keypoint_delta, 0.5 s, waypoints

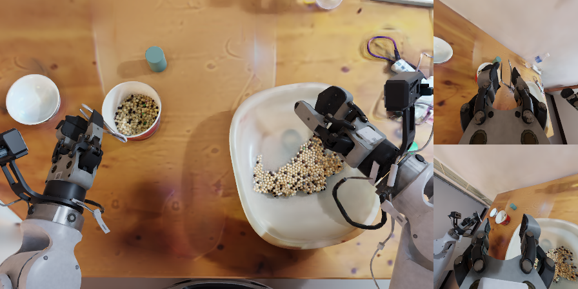R 130 582 189, -66 17 73, 64 64 43, 64. L -213 621 171, 13 27 95, 78 -62 7, 23. Camera 855, -2 98 21, 100 2 0

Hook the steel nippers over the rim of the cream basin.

R441516538520401468429387462 L582484548508372479551346501
